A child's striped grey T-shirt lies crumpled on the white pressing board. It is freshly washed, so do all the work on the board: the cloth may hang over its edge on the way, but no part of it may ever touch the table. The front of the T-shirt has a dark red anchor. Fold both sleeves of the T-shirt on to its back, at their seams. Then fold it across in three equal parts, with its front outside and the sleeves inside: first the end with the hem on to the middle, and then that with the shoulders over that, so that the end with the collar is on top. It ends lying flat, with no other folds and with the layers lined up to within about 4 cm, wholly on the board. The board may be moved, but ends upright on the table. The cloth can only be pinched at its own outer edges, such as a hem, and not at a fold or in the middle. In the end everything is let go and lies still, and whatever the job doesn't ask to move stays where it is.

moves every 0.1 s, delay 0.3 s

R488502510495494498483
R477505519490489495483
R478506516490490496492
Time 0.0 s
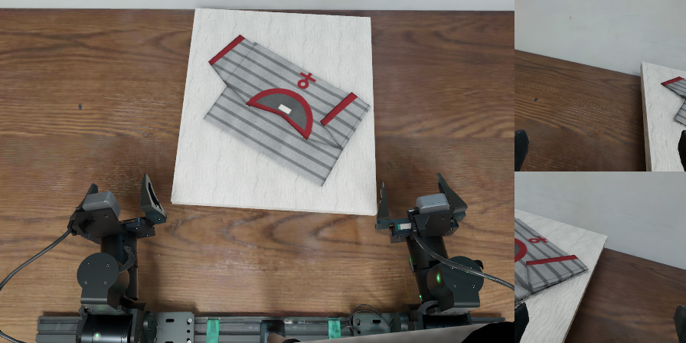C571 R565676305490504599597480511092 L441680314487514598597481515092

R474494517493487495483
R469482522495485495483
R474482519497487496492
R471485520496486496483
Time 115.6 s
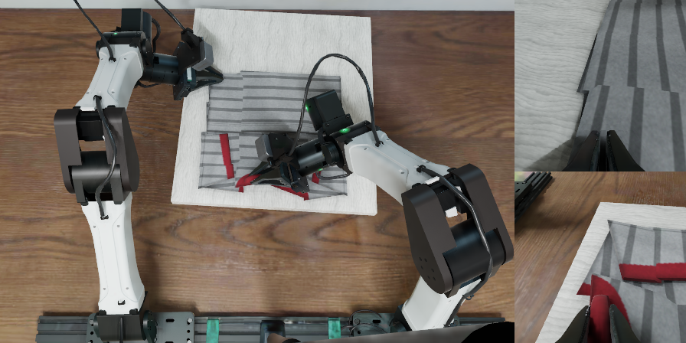C571 R498695312411540479483513598012 L489705371585550514516499401007

R500445529494506513490 L497509500498499504500
R501451526493505512490 L497509500498499504500
R501456527491505512490 L497509500498499504500
R501462529489504511490 L497509500498499504500
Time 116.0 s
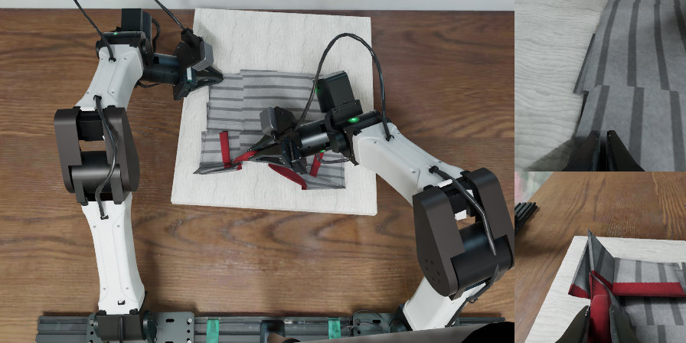C571 R497686320407533486489512599012 L489705371585550514516499401007

R501467525488503510490 L497509500498499504500
R502473527488502510490 L497509500498499504500
R501477530487501510490 L497509500498499504500
R502480526488500509490 L497509500498499504500
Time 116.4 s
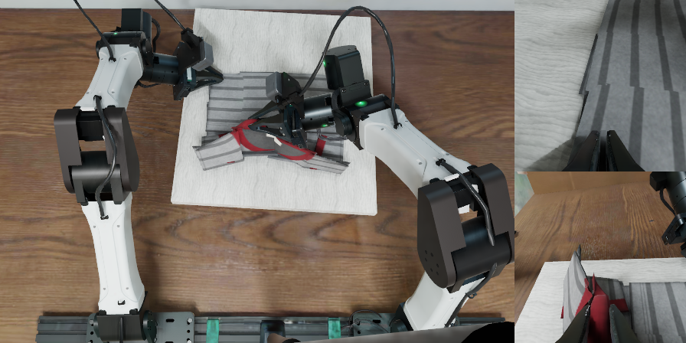C571 R497677334404528497501516599012 L489705371585550514516499401007

R503484527487500508490 L497509500498499504500
R503486530488500508490 L497509500498499504500
R503488527489499508490 L497509500498499504500
R504497526487499507490 L497509500498499504500
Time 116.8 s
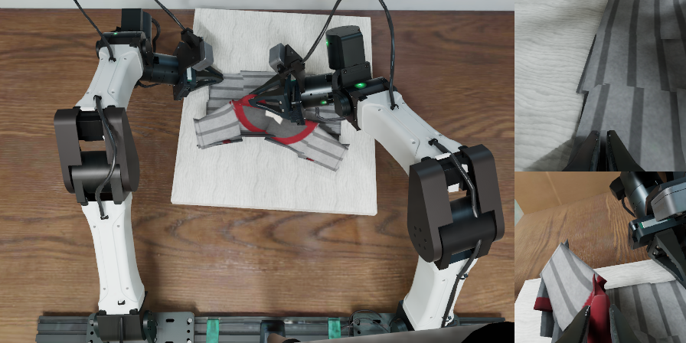C571 R497676346403524501508528596012 L489705371585550514516499401007

R504505530487500505490 L497509500498499504500
R505510528488501504490 L498509500498499504500
R505519526486501503490 L498509500498499504500
R504515525486500505490 L498509500498499504500
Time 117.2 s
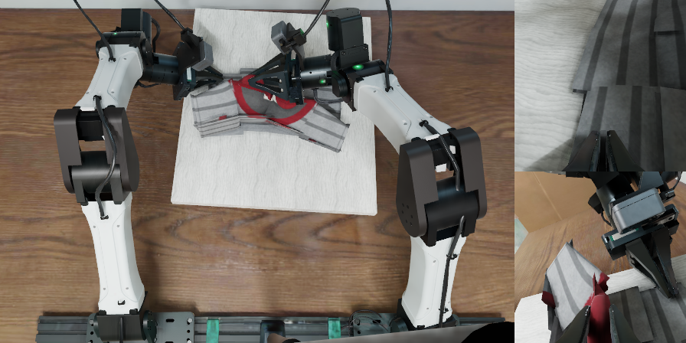C571 R497675356402519500507540591012 L488705371585550514516499401006

R503500517491499506490 L498509500498499504500
R504498514493497506490 L498509500498499504500
R503501515495496506490 L498509500498499504500
R503501512496495506514 L498509500498499504500
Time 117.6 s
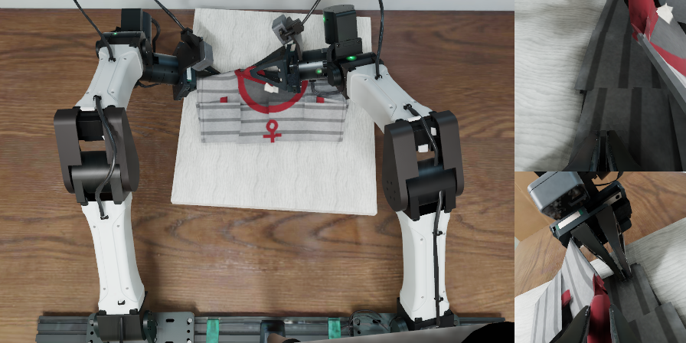C571 R498686367402520503513552584012 L488705371585550514516499401006

R505500508497496505507 L498509500498499504500
R506497507499497504522 L497509500498499504500
R505487506501496505515 L498509500498499504500
R503480511509497504512 L498509500498499504500
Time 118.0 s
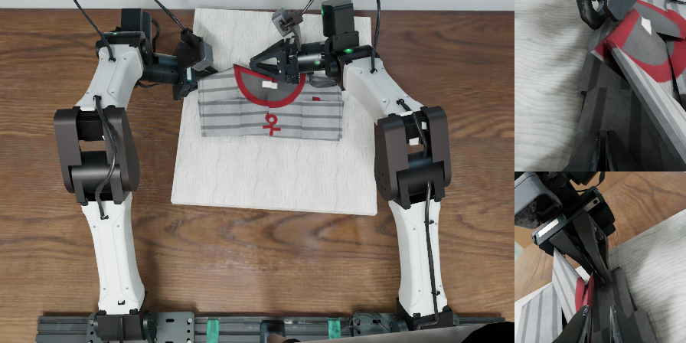C571 R498689373402519501512557581018 L488705371585550514516499401006

R503481516515498502500 L498509500498499504500
R504484519518499501506 L498502500498499504500
R505486521520500500500 L498495500498499504500
R512473514515499501500 L491492511498494504500
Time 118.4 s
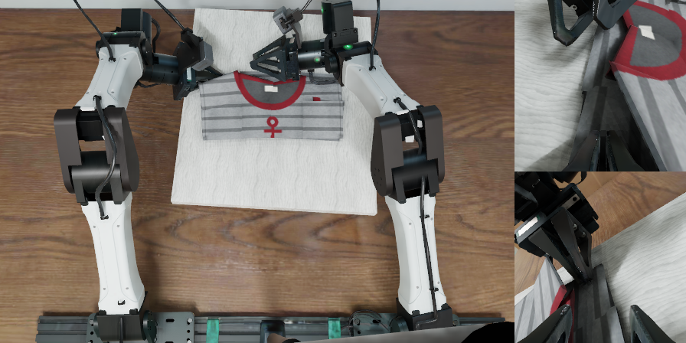C571 R499691377402520503514556581038 L488705371585550514516499401006

R519460507509498502500 L483488524500489505500
R521452503508497504500 L481486530500487505500
R530457499508498503500 L474479525500484505528
R537467493506500501500 L469471518500482503528
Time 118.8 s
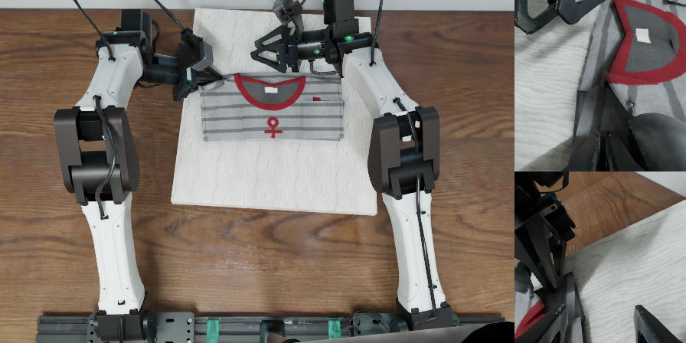C571 R500690383403525509519545587043 L488705370585551513518496402006

R539466491507501501500 L468466511500482503514
R542459489508502501493 L467457507501481503500
R542452487509502500493 L466450507503480504500
R538451487509501500500 L469445507504481502500
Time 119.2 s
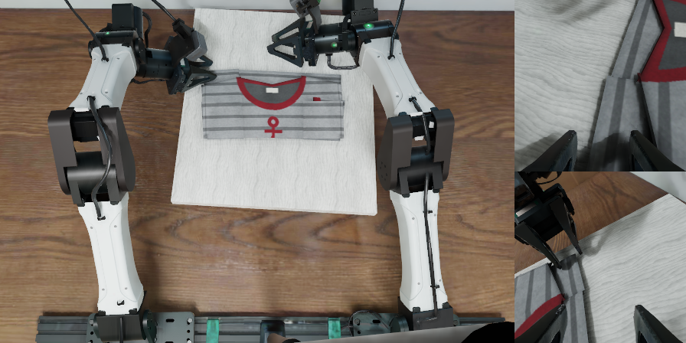C571 R508688384405528511524546586043 L484705376582554521528494404033

R538453488510502500500 L470439507505482501500
R539457487509502500500 L471437506506482500500
R538460487507502500500 L473438505506483500500
R539460488508503499500 L482445504506488500500
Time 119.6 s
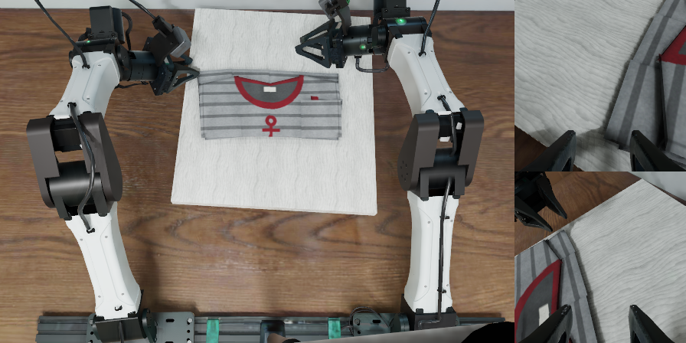C571 R524686382408535518533544583037 L472703378573560534548492413034

R539459488509503499500 L490452504507493500500
R536459487508503499500 L496458503508497499500
R537458488509503499500 L498459503508498499500
R537460488508503500500 L498458503509499499500
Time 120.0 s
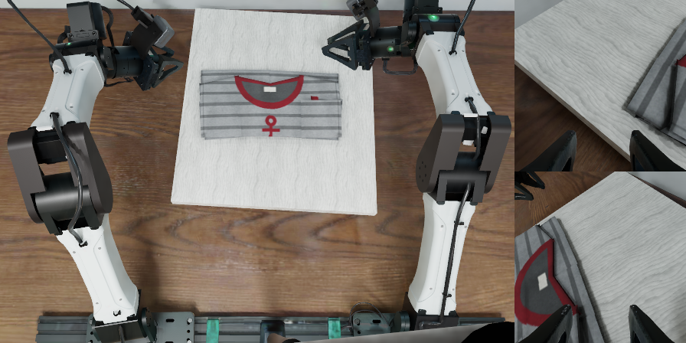C571 R537685380412541524542543580037 L465697380566562543561491421034

R534462488508503500500 L498457504510499499500
R522463490508501501500 L499460503509499499500
R517462490508500502500 L499468502507500499500
R513462491508500502500 L501481501504501499500
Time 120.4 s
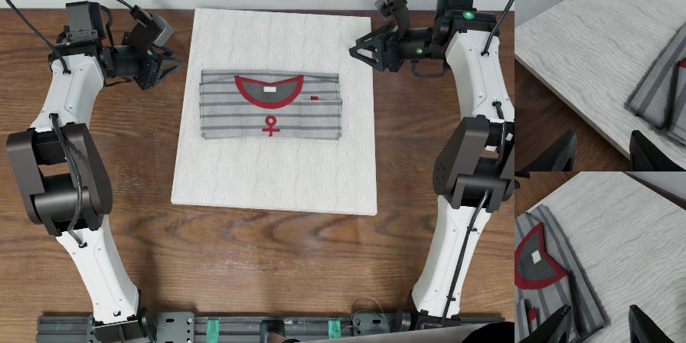C571 R551683378417547530550540577037 L464696380565562545562491422034

R514460493509500502500 L501492501
R513458494509501503500 L501496502
R510456495510500503500 L501496502
R507455496511500504500 L501498501
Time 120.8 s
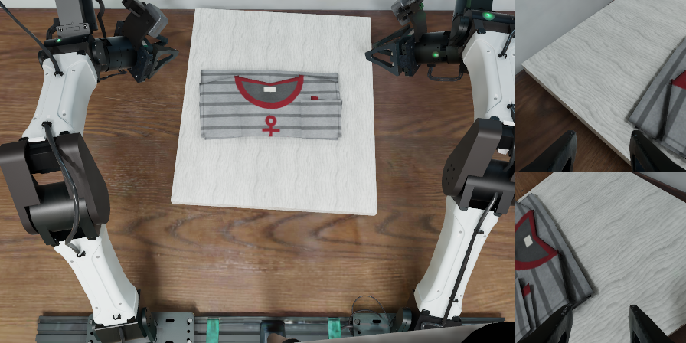C571 R558683376420551531554539574037 L464687380564559549563496422034

R506455496511499504500
R506455496510499504500 L500502500
R506456496510500504500 L500502500
R505456498511500503500 L500502501
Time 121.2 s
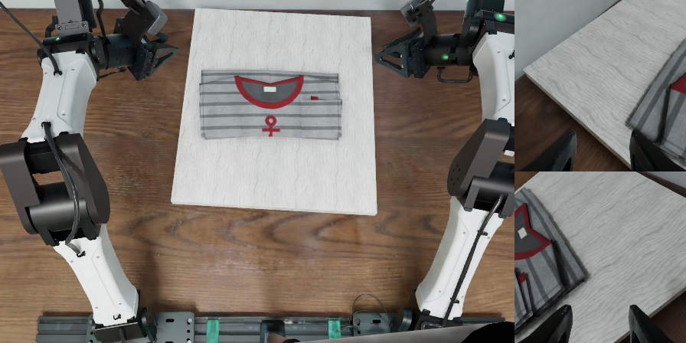C571 R562683375422553533557539573037 L464686381565558549562496422034

R502458498511499504500 L500502501
R499457498511499504500 L500503500
R498458498510498505500 L500503500
R497458498510498505500 L500503500
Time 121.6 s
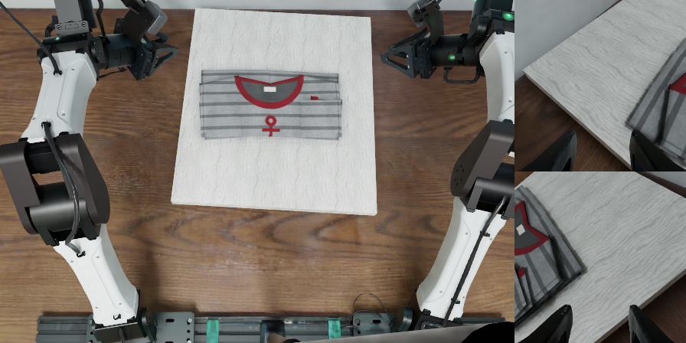C571 R565683374423554533558538572037 L464686381565558549562496422034

R497457498510498505500 L500503500
R497459499510499506500 L500503500
R497461498510499506500 L500503500
R496468498508499505500 L500503500
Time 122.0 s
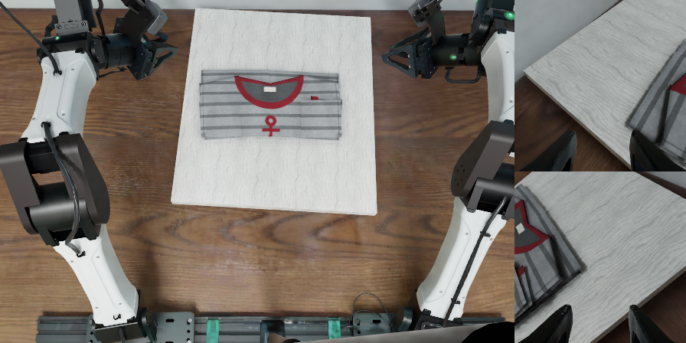C571 R565682374423555534558537572037 L464685381565558549562496422034

R495483497503498505500 L500503500
R496500499499499504500 L500503500
R498507500498499503500 L500503500
R499509501 L500503500
